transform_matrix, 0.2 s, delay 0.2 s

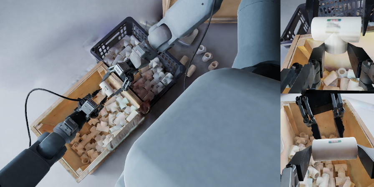R 351 -16 311, 13 88 -46, 99 -10 7, 69. L 355 1 293, 17 -87 -46, -97 -8 -21, 33. Camera 108 38 1188, 15 -15 -98, -70 -71 0
right matrix: -0.014 0.992 0.126 0.351 0.467 -0.105 0.878 -0.016 0.884 0.071 -0.462 0.311; gripper: 0.069
left matrix: -0.150 -0.974 0.168 0.355 -0.484 -0.076 -0.872 0.001 0.862 -0.213 -0.460 0.293; gripper: 0.033

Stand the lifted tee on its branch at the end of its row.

right matrix: -0.015 0.992 0.124 0.353 0.468 -0.103 0.878 -0.016 0.884 0.071 -0.463 0.311; gripper: 0.020
left matrix: -0.153 -0.975 0.163 0.355 -0.483 -0.071 -0.873 0.002 0.862 -0.212 -0.460 0.293; gripper: 0.052
